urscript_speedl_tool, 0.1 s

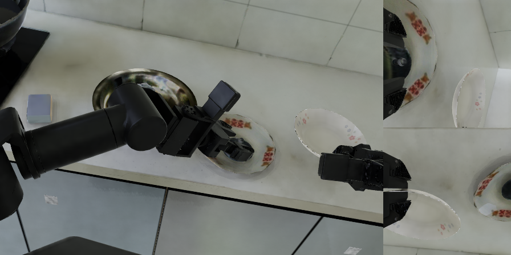R 455 624 564, 1 71 71, 1 -71 71, 5. L 231 657 626, 71 53 47, 57 -3 -82, 47. Camera 708, 12 70 70, 99 -17 0

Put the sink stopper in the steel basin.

speedl(in_tool([0.000, 0.000, 0.000, 0.00, 0.00, 0.00]), a=5) # right
rq_move(255) # right
speedl(in_tool([0.001, 0.004, 0.006, -0.04, 0.01, -0.05]), a=5) # left
rq_move(242) # left
